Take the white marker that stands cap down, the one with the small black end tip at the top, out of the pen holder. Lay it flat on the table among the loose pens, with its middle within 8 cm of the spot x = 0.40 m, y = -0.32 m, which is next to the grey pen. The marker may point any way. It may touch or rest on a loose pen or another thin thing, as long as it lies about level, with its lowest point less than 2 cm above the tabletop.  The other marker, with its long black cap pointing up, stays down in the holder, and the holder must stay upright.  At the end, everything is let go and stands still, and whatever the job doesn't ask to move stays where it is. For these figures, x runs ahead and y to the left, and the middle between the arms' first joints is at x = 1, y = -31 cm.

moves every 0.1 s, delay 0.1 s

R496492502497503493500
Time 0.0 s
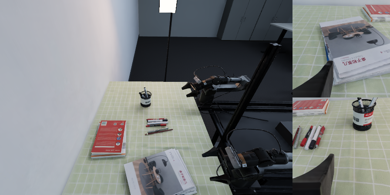C538 R570660473409538486489509599100 L567662333406533500500500600100

R492484504493507486500
R484476507491511482490
R478474509491513482490
R471477511493515482482
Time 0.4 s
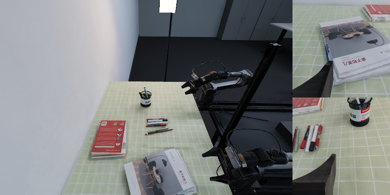C538 R566654475416553491501518598091 L567662333406533500500500600100

R468481511494516483486
R476487509497512489493
R486493507500508495500
R480494507500509494485
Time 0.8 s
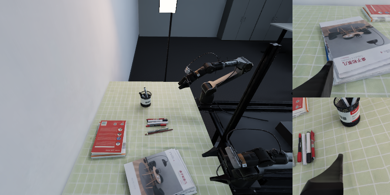C538 R558649477423564499518524595077 L567662333406533500500500600100

R469493508500512492485
R466490508499513493493
R463492509500514494485
R461495508501514494485
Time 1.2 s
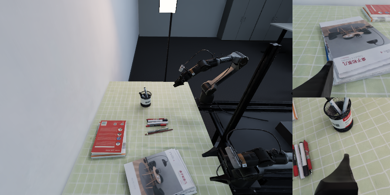C538 R549647480430571507533523592055 L567662333406533500500500600100

R458496508501515495493
R457499507502515496492
R456502507502514498492
R456503506503514499500
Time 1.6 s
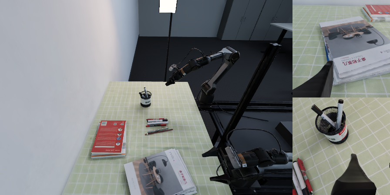C538 R535648481437575519549520585041 L567662333406533500500500600100

R468501505502510499500
R468503504503510500500
R464506503504510501500
R460508503504512502500
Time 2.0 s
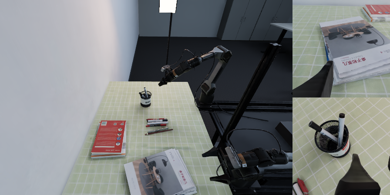C538 R523650482440575528560518578041 L567662333406533500500500600100

R468506502503509502500
R473505502503508503500
R477505501503506503500
R479506502503506503500
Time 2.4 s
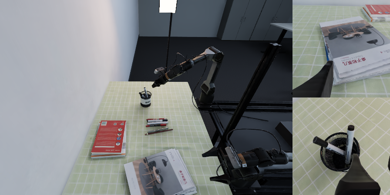C538 R513653481441573534566519573041 L567662333406533500500500600100

R482505501503505502500
R485503501503504502500
R487502501503503501500
R489501502503503501500
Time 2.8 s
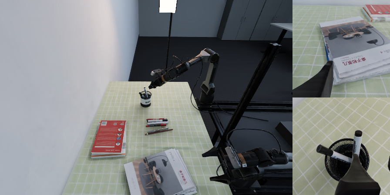C538 R508655481441572538569520570041 L567662333406533500500500600100

R490501502503502501500
R490501502503502502500
R490501501503502502500
R492500501503502501500
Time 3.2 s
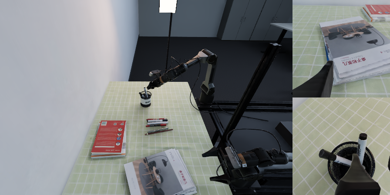C538 R505656481442571540570520568041 L567662333406533500500500600100

R495499502
R497498502
R498498502
R498498502
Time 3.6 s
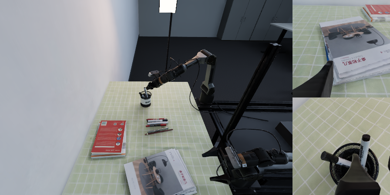C538 R504657481442570541571520567041 L567662333406533500500500600100

R498498502
R499498502
hold
hold
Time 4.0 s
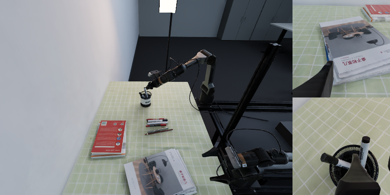C538 R504656481442570542571518568041 L567662333406533500500500600100

hold
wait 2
R494507504501500500500
R488513509502500500500
R485516511503500501500
